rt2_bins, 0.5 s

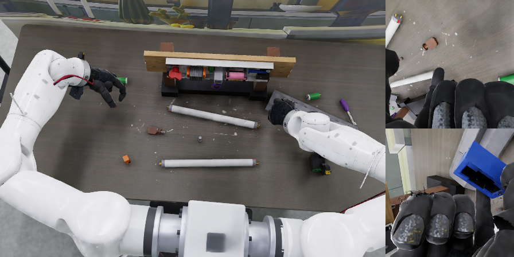R 437 -257 111, 8 -41 -91, -70 -67 24, 21, tips 7 -139 202, 6 -166 193, 2 -128 109, 15 -127 98, 24 -125 89. L 415 331 186, -67 -46 -59, 72 -17 -68, 49, tips -27 128 196, -17 186 192, -18 123 105, -6 123 92, 0 126 80. Camera -41 48 1253, 34 1 -94, 7 -100 1

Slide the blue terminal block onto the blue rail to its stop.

0 136 133 144 78 129 178 255 128 128 128 128 128 128 128 128 128 128 128 128 128 128 128 128 128 128 128 128 128 113 128 128 128 128 128 128 128 128 128 128 128 128 128 128 128
